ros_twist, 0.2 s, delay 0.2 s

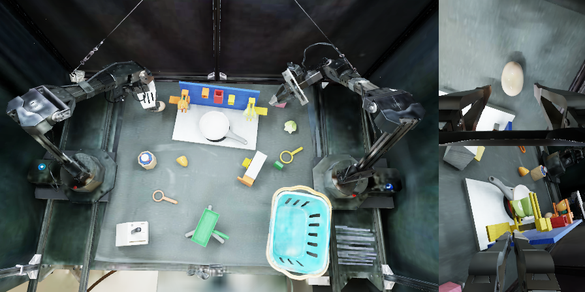R 264 -206 139, -34 79 -51, 29 60 75, 0. L 289 241 68, 0 2 -100, 96 28 0, 61. Camera -192 -20 1043, 30 0 -95, 3 -100 1

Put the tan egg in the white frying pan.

right_twist: {linear: {x: 0.000, y: 0.000, z: 0.000}, angular: {x: 0.00, y: 0.00, z: 0.00}}
right_gripper: {position: 0.000}
left_twist: {linear: {x: 0.001, y: -0.001, z: -0.059}, angular: {x: 0.00, y: 0.00, z: 0.00}}
left_gripper: {position: 0.062}
